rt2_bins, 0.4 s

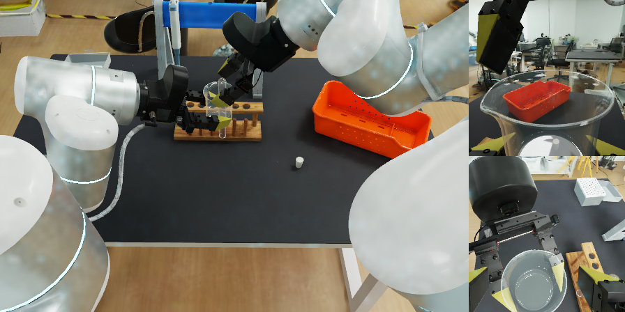R 651 28 304, 10 64 -76, 99 -14 1, 85. L 652 28 234, 24 -90 -37, -97 -26 0, 55. Camera 40 21 820, 64 -2 -77, -1 -100 2

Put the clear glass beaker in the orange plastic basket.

0 130 136 118 128 128 128 0 128 128 128 128 128 128 139
